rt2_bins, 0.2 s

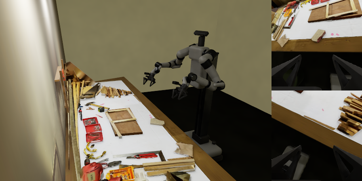R 464 -281 121, 59 27 -76, 42 -91 0, 89. L 464 290 180, 73 18 -66, 2 -97 -25, 89. Base. Camera 1361 1632 821, -35 -87 -34, -93 37 0

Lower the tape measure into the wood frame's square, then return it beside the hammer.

0 128 128 128 128 128 128 2 128 128 128 128 128 128 2 136 129 128
